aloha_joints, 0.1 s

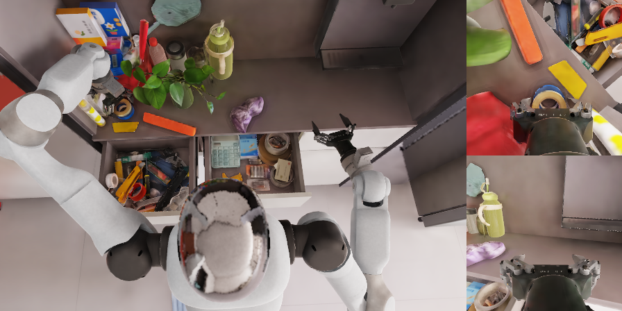R joints -104 58 71 132 42 -33 -21, 426 -360 102, 94 22 -27, 23 -97 0, 102. L joints 117 57 -42 -76 -31 -32 54, 538 384 15, 0 0 -100, -73 68 0, 81. Camera -42 -12 1036, 34 -1 -94, -5 -100 0
[2.040, 0.987, -0.726, -1.324, -0.544, -0.551, 0.934, 0.80, -1.817, 1.017, 1.237, 2.312, 0.726, -0.576, -0.375, 1.00]

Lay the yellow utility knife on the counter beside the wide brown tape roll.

[2.037, 0.987, -0.729, -1.323, -0.546, -0.552, 0.937, 0.81, -1.817, 1.017, 1.237, 2.312, 0.726, -0.576, -0.375, 1.00]
